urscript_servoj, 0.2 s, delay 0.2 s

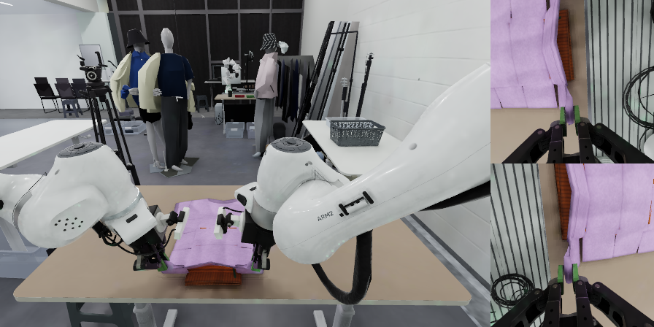R joints 55 -17 -3 -152 -5 149 -34, 295 -49 92, 16 17 -97, 99 0 17, 12. L joints -36 -38 -1 -170 -4 148 58, 292 187 93, 18 -21 -96, -98 -1 -18, 12. Camera -158 -32 563, 92 2 -40, 1 -100 -1
servoj([0.9561, -0.3006, -0.0550, -2.6574, -0.0837, 2.5939, -0.5989]) # right
rq_move(219) # right
servoj([-0.6312, -0.6587, -0.0128, -2.9655, -0.0773, 2.5817, 1.0046]) # left
rq_move(219) # left

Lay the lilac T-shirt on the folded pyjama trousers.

servoj([0.9578, -0.3049, -0.0551, -2.6635, -0.0814, 2.5943, -0.6028]) # right
rq_move(254) # right
servoj([-0.6381, -0.6601, -0.0091, -2.9683, -0.0782, 2.5821, 1.0044]) # left
rq_move(255) # left
